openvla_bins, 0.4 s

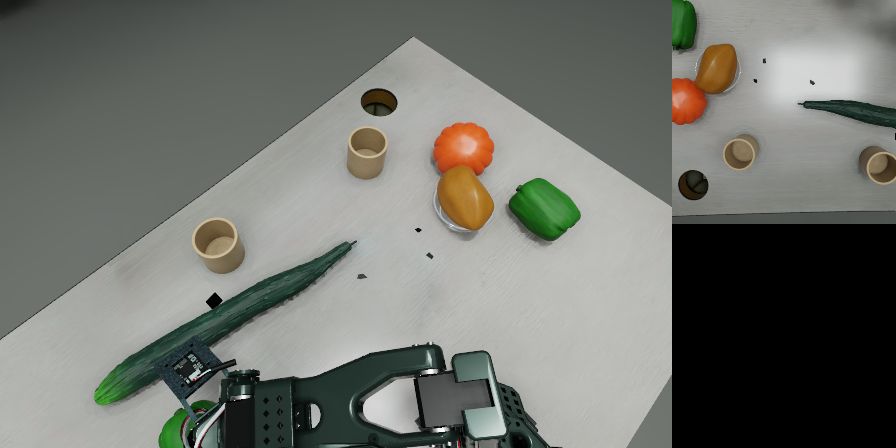R -113 216 434, -28 46 84, 72 -47 50, 66. Camera 553, 2 -45 -89

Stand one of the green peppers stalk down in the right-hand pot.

127 128 127 128 127 128 138
